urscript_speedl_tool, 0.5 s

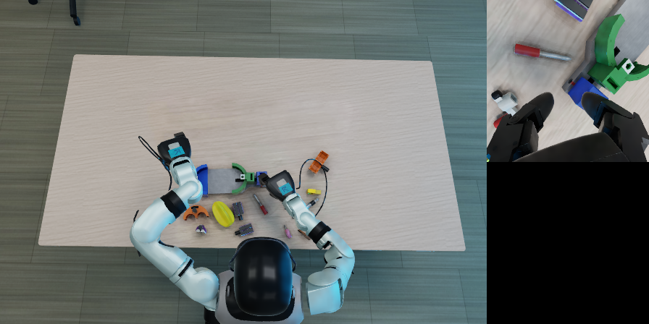R 97 1117 252, -27 95 15, -66 -29 69, 32, tips -12 62 127, -12 102 125, -47 42 56. L -166 944 298, -1 100 -1, -16 1 99, 94, tips 19 25 124, 20 136 130, 46 40 54. Camera 1200, 1 95 30, 100 -1 0

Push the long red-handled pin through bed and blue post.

speedl(in_tool([0.076, -0.078, 0.029, -0.13, -0.61, -1.56]), a=5) # right
rq_move(184) # right
set_thumb([0.000, 0.002, 0.000]) # right
set_index([0.000, 0.000, 0.000]) # right
set_middle([0.000, 0.000, 0.000]) # right
speedl(in_tool([0.000, 0.000, 0.000, 0.00, 0.00, 0.00]), a=5) # left
rq_move(0) # left
set_thumb([0.000, 0.000, 0.000]) # left
set_index([0.000, 0.000, 0.000]) # left
set_middle([0.000, 0.000, 0.000]) # left
